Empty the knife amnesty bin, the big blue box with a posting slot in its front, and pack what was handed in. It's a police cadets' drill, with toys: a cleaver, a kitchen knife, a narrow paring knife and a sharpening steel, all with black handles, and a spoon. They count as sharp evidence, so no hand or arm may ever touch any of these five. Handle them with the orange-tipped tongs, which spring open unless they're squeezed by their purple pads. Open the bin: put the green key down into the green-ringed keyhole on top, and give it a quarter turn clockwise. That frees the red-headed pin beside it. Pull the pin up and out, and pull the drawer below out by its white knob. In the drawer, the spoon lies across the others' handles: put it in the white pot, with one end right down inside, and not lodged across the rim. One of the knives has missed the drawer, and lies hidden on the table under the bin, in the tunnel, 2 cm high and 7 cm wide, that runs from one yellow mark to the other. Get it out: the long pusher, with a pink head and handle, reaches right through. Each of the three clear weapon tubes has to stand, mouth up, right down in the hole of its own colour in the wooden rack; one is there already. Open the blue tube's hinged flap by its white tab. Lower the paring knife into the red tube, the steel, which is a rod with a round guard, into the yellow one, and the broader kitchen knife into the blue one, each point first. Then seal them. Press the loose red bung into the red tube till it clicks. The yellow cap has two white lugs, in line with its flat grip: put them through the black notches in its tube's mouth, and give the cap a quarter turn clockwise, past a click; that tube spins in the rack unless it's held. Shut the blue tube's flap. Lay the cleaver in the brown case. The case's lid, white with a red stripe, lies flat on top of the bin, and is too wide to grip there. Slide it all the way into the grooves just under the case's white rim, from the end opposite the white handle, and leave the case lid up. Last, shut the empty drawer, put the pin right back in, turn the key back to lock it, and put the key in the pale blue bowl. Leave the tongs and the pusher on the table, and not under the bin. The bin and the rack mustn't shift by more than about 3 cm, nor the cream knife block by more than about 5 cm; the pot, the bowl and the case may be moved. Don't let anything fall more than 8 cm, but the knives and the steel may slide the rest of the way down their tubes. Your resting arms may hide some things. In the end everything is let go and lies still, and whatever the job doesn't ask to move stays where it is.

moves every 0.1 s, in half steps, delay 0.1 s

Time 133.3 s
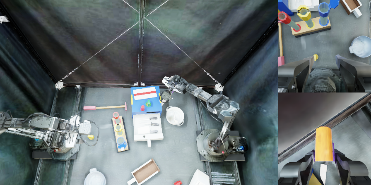C563 R564788400507596526582509444035 L434744307543590500500500600045

R503522492496498495500
R503522492496498495500
R503522492496498495500
R502516495
R498508496
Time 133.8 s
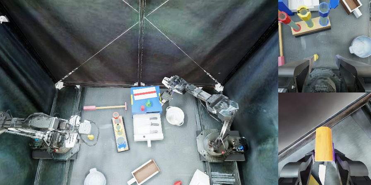C563 R564790400508597524583507444035 L434744307543590500500500600045

R499504498
hold
hold
hold
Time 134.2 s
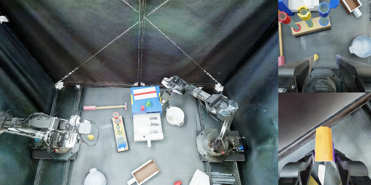C563 R564791400509597524583507444035 L434744307543590500500500600045

hold
R500500500500500500465
R500500500500500500465
R500500500500500500474
R500500500500500500474
